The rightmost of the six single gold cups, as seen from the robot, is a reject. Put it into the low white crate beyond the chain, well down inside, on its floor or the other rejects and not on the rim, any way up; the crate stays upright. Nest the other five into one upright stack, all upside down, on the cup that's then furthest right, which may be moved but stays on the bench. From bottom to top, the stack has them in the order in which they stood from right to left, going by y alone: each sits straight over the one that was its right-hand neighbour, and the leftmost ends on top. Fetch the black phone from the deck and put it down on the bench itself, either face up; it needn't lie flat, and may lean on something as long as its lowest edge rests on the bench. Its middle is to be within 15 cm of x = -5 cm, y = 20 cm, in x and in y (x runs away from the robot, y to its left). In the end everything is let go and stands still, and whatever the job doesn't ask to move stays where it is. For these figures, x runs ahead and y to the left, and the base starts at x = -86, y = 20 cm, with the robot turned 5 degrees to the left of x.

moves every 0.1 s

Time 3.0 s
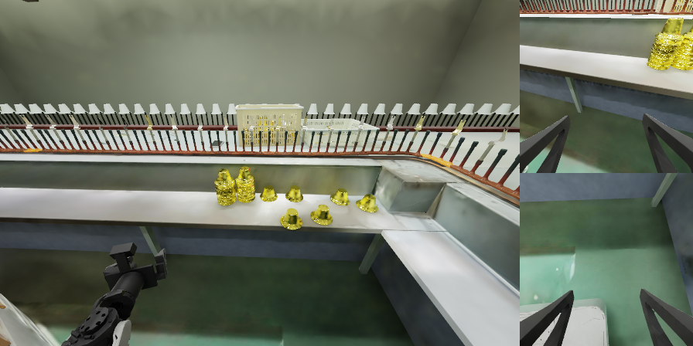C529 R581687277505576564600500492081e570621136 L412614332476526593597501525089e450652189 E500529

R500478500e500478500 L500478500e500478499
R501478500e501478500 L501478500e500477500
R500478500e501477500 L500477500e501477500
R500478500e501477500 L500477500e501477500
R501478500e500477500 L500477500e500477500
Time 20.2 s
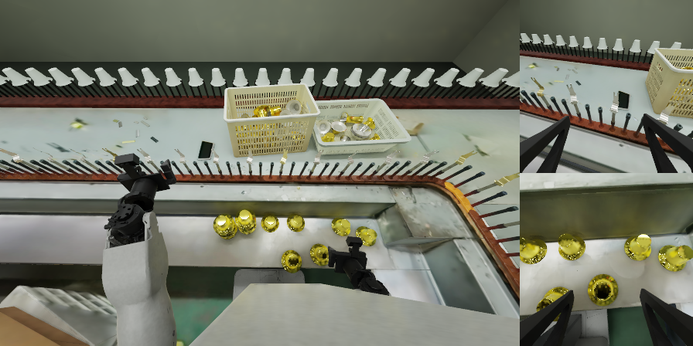C559 R581683273504576564600500493081e572617132 L412610326475526593597500525089e451648184 E500558

B520503500
B520503499
B520503499
B519502499
B519502499
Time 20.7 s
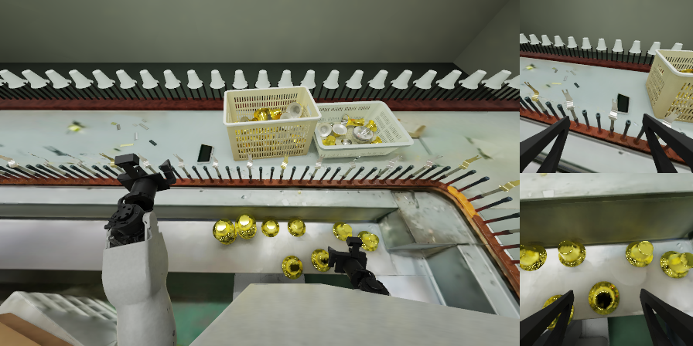C558 R578684273505576564600500492081e567618133 L411610329477526594597500524089e447649186 E500558

B519502500
B520502500
B520502499
B520502499
B520502499
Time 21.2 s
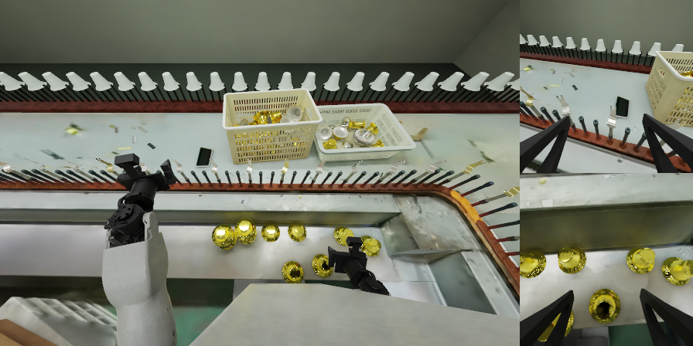C558 R583683273505576564600500492081e572617132 L415610328477526594597500524089e452648185 E500558

B520503499
B520503499
B515502500
B510502500
B505501500
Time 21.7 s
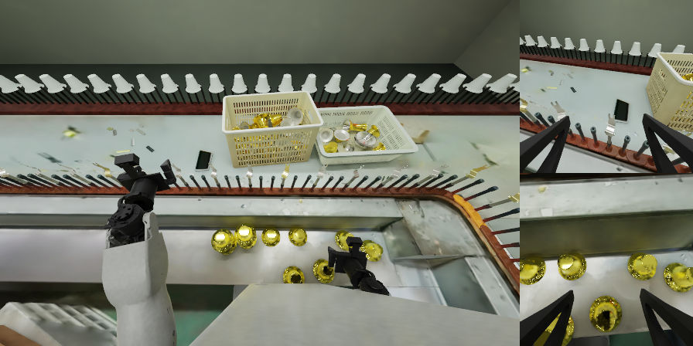C558 R578680274505576564600500492081e567614134 L410607329477526594597500524089e447645186 E500558

hold
hold
hold
R508502500500502500500
R517504499
R532509497500504500500
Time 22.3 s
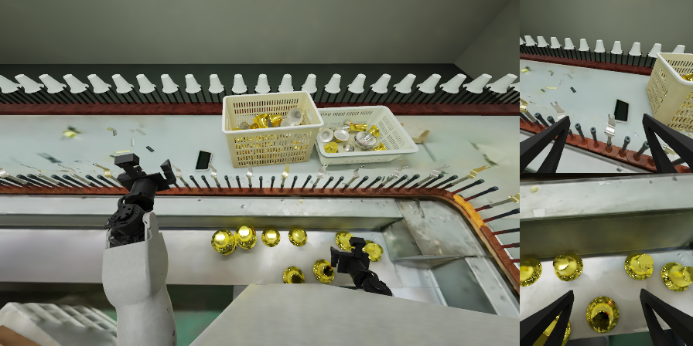C558 R583681274506576564599501490081e568615134 L410607329477526594597500524089e447645186 E500558

R540513497500505500500
R551517496500507500500
R556518497500507500500
R561519497500507500500
R561520497500507500500
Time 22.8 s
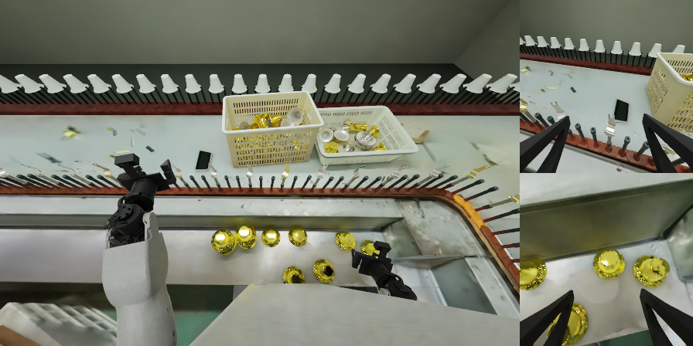C558 R610690271514576563598501478081e572618137 L410607329477526594597500524089e447645186 E500558

R560519497500507500500
R559519498500507500500
R551516499500506500500e504515518
R543513499500505499500e500514518
R529509500500505500500
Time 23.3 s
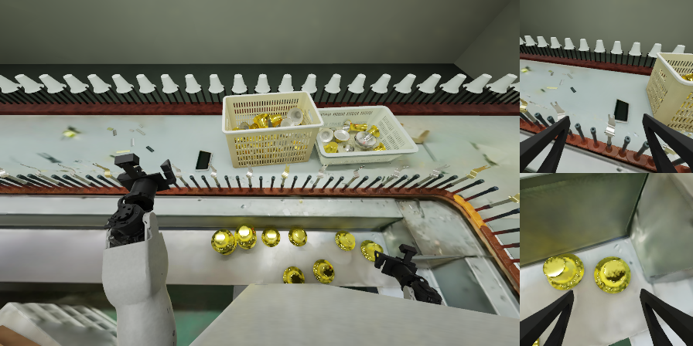C558 R636698270522576561595499468081e576624144 L410607329477526594597500524089e447645186 E500558

R517508501500503501500
R508504501
R504500500
hold
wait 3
R502505503
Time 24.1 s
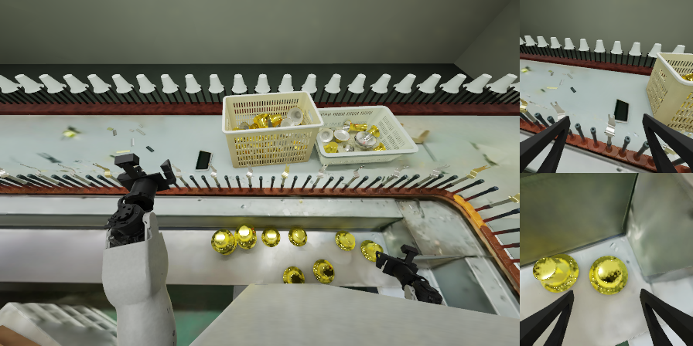C558 R639701270522577560594500466081e577626147 L410607329477526594597500524089e447645186 E500558

R504512506
R507523512
R508529516
R507531517e501517526
R506529516e500515525
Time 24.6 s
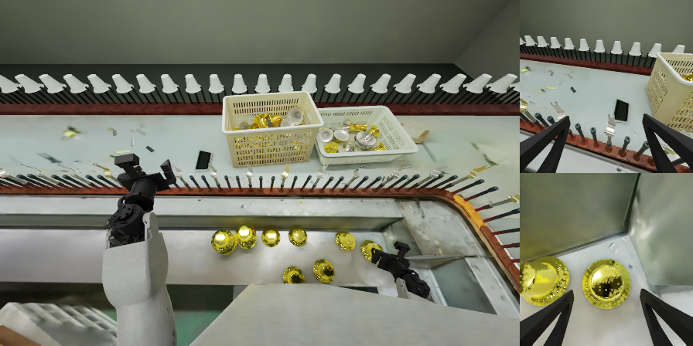C558 R642713275522577561594500466081e579631154 L410607329477526594597500524089e447645186 E500558

R504528514
R504528511
R502523508
R503516506
R502507505501500500460
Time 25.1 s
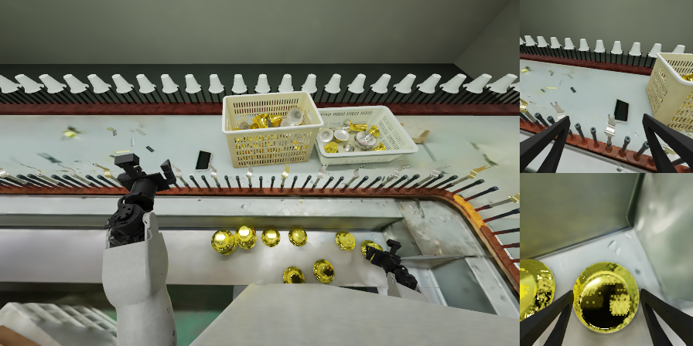C558 R644724279522576561594501465074e580636162 L410607329477526594597500524089e447645186 E500558

R500502503501500500460
R499500500500500500469
R499500499499500500477
R499500499499499500477
R499501499500499500477
R498492499
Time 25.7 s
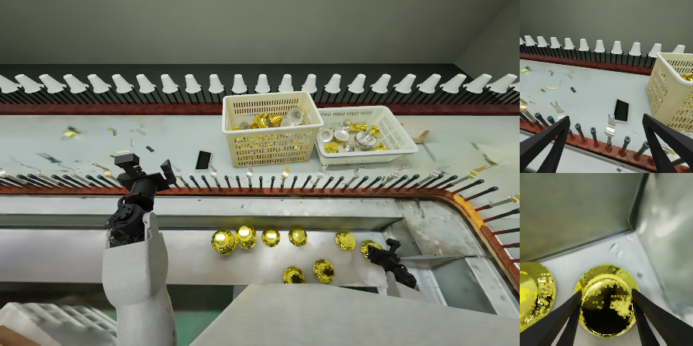C558 R644724280521576561594501466060e580636162 L410607329477526594597500524089e447645186 E500558

R496482499
R493466500
R491454502
R492442505503500499490
R493436508505500498490
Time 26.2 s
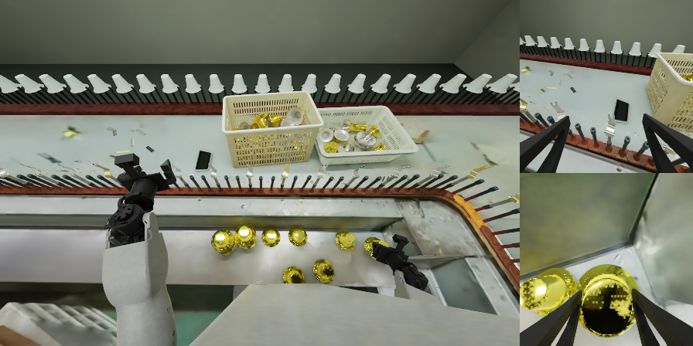C558 R641708281521576562594501467060e579633157 L410607329477526594597500524089e447645186 E500558

R495434514508499497490
R496434518510499497490
R497435520510499497490
R498434521510499497490
R498435522511498497490
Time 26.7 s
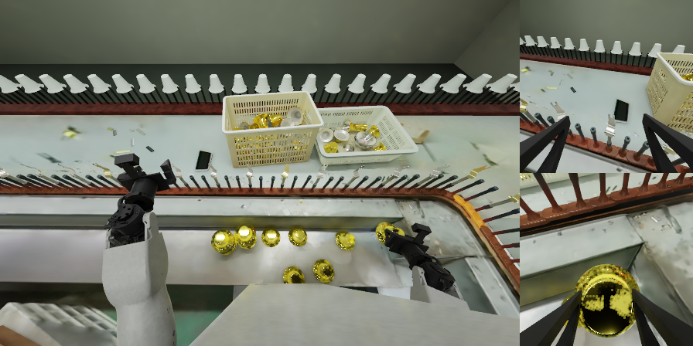C558 R639674290524563574595501469060e577631154 L410607329477526594597500524089e447645186 E500558

R499434522511498497490
R498434522511499497490
R497432524511498496490
R497432524512498496490
R499432523511498496490
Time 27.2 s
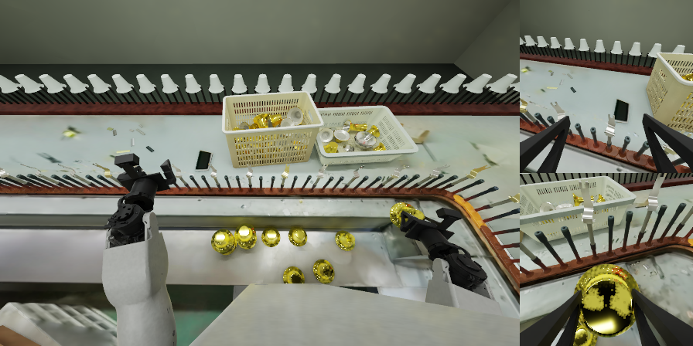C558 R638643300525548584596501471060e578634158 L410607329477526594597500524089e447645186 E500558

R499432524511498497490
R498431526512498496490
R497435530511498496490
R497440533509498497490
R497448536507498498490
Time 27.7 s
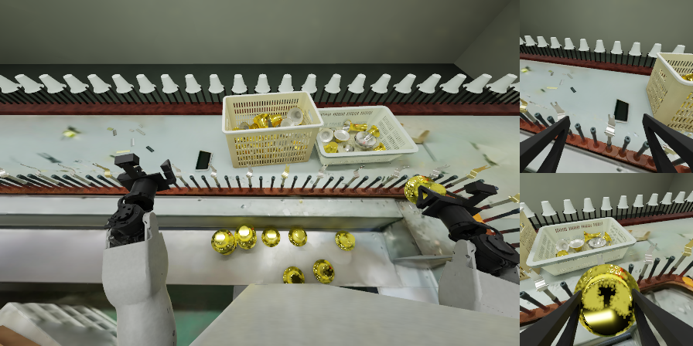C558 R638618311524534591596501474060e584639169 L410607329477526594597500524089e447645186 E500558

R497454538506498498490e533507541
R497464538504498498490e535504539
R496470539502497498490
R499478539
R496480541
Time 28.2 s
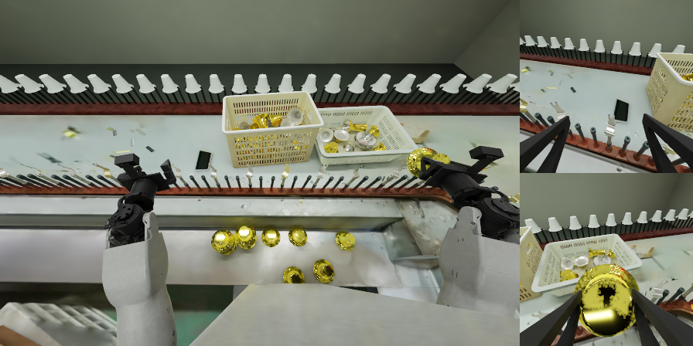C558 R636602331523529593597500476060e598643192 L410607329477526594597500524089e447645186 E500558

R496485541500498500490e528496540
R498488541499498500490e532492538
R499490543498498499490
R500492544497499499490
R496493547497498501490e521490546
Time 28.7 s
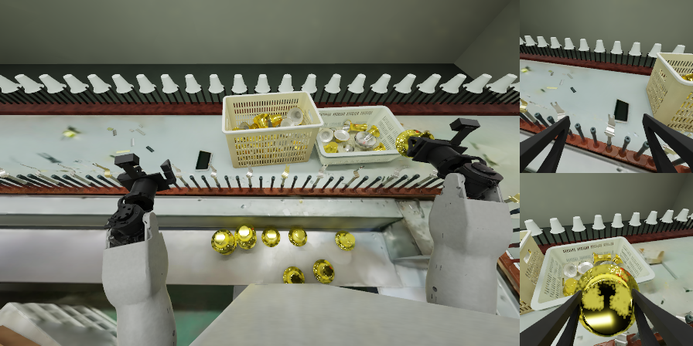C558 R633601352519534592598501479060e608641212 L410607329477526594597500524089e447645186 E500558

R497494548497499501490e524487544
R500492548497499499490
R500492549497499499490
R499497549496499501490
R498502548495499501490e519479542
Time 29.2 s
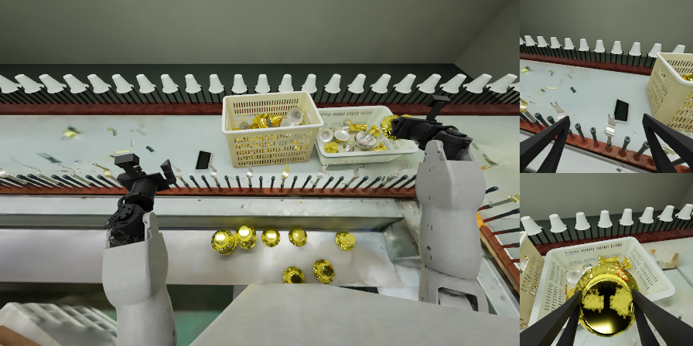C558 R630602373517540590598501482060e614637232 L410607329477526594597500524089e447645186 E500558

R501508545493499501490e523476537
R505512543492499501490
R506520540491500501490
R506526537489501501490
R504531530488500502490e524470526
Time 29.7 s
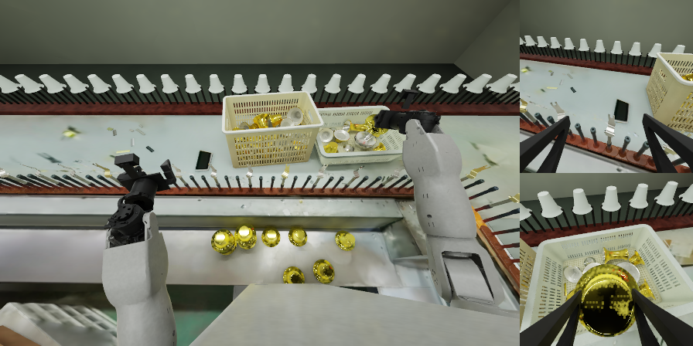C558 R628614394513555582599501484060e622627249 L410607329477526594597500524089e447645186 E500558

R508530524488500502490e523471523
R513518516492501500490
R513509511495502500490
R504503505e508489506
R499501502e508492501
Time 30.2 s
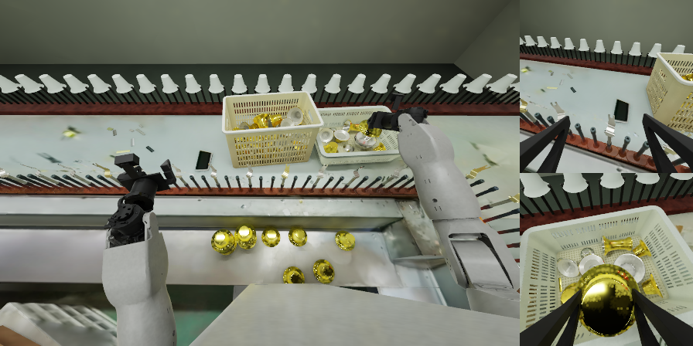C558 R629626401511567574599502484060e628618257 L410607329477526594597500524089e447645186 E500558

R502497500
R505494500
R503496501
R501497501
R500497501
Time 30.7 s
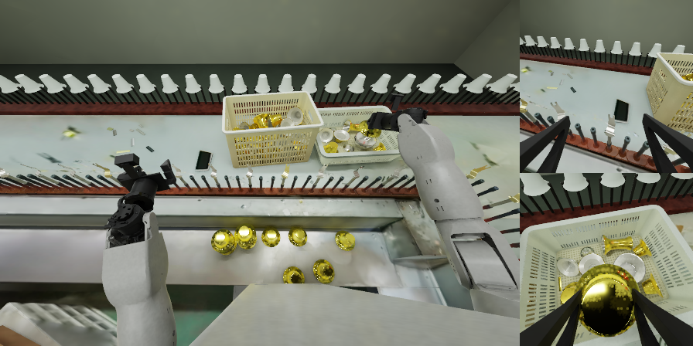C558 R630626401511567574599502484060e629617257 L410607329477526594597500524089e447645186 E500558

R501497500
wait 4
R500507501496500500490
R501516502493500501490
R502525504489500502490
R504530504487500502490e522467516
